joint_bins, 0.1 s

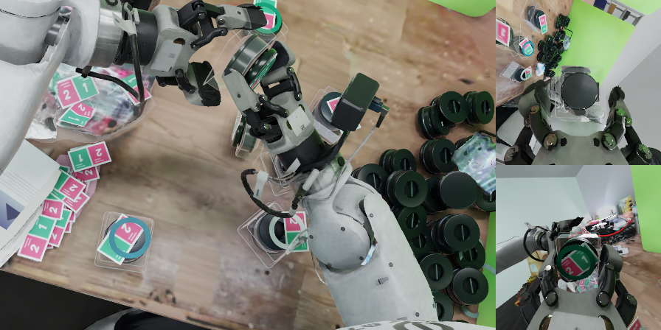R joints -93 -92 74 -94 -71 -31 -14, 434 14 281, 74 58 34, 67 -62 -41, 77. L joints 52 -66 -60 -77 -29 26 -69, 440 21 278, 1 -97 -25, 34 -24 91, 103. Camera 148 201 861, 25 -28 -92, -8 -96 27

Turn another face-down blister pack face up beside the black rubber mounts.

128 131 132 124 134 129 143 79 129 133 127 125 128 129 126 218
